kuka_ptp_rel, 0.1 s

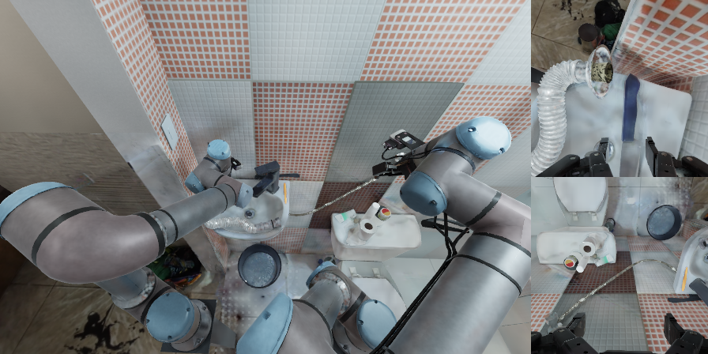R joints 44 -126 110 -93 -71 -41, 369 -355 412, 45 0 -89, 2 100 1, 88. L joints 63 -85 119 -130 -80 48, 514 230 118, 17 11 -98, 94 28 19, 45. Camera -78 17 940, 63 2 -78, 3 -100 0

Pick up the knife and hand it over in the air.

L: PTP_REL {A1 0.12, A2 0.64, A3 0.01, A4 -0.57, A5 0.07, A6 0.48}
